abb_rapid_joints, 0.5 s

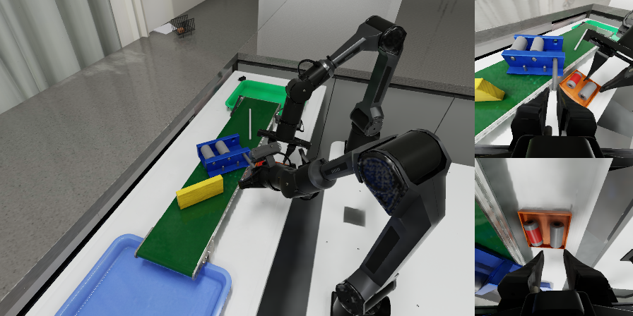R joints 33 91 -49 18 41 111, 239 -80 75, 8 32 -95, -100 0 -8, 34. L joints -41 90 -32 16 -23 -12, 280 24 108, 57 -61 -56, -73 -68 0, 9. Camera 152 588 683, 23 -70 -67, -95 -31 0
T_ROB_R: MoveAbsJ [33.3,91.1,-49.2,18.1,40.5,110.7], vmax, fine, tool0;
T_ROB_R: g_MoveTo 34.3;
T_ROB_L: MoveAbsJ [-41.2,90.0,-32.2,16.3,-22.6,-11.9], vmax, fine, tool0;
T_ROB_L: g_MoveTo 9.3;

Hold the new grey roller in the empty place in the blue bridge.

T_ROB_R: MoveAbsJ [33.4,92.3,-48.8,18.2,40.1,111.3], vmax, fine, tool0;
T_ROB_L: g_MoveTo 0.0;
